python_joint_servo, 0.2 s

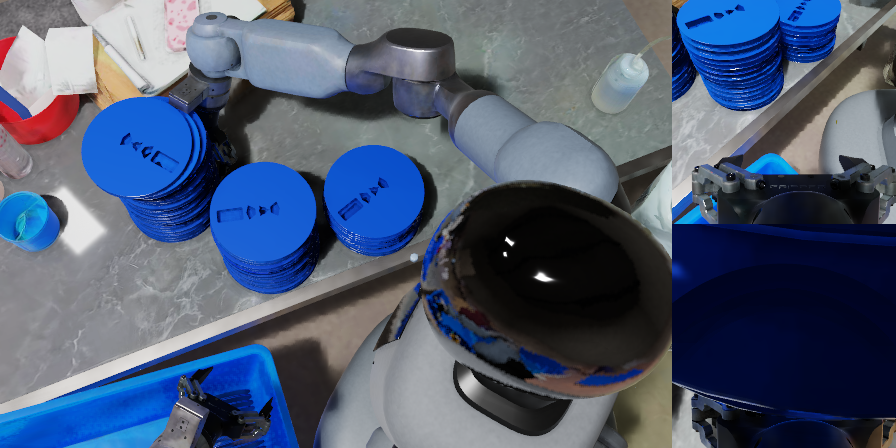R joints -5 64 -27 43 -4 -6 -71, 603 -178 5, 3 43 -90, 100 -5 0, 103. L joints 34 -9 22 -125 -32 23 44, 282 132 156, 4 -62 -79, -100 -6 0, 103. Camera 84 186 1311, 16 -29 -94, -87 -50 0
right.servo_j([-0.085, 1.112, -0.464, 0.744, -0.076, -0.097, -1.232])
right.gripper.move(0.103)
left.servo_j([0.590, -0.159, 0.381, -2.177, -0.562, 0.396, 0.761])
left.gripper.move(0.103)

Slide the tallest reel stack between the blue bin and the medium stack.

right.servo_j([-0.031, 1.216, -0.504, 0.627, -0.102, 0.007, -1.264])
